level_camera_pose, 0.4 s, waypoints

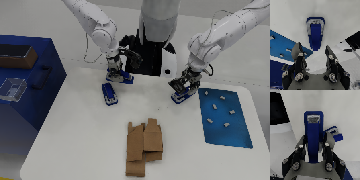R -62 642 550, 18 98 -7, -17 -4 -99, 54. L 270 662 503, 0 100 0, -55 0 84, 67. Camera 729, 2 81 59, 100 -3 0
R485661388518598493483496401054 L568666376500600500445500584067

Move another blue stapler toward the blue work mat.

R503663388520598504528498404039
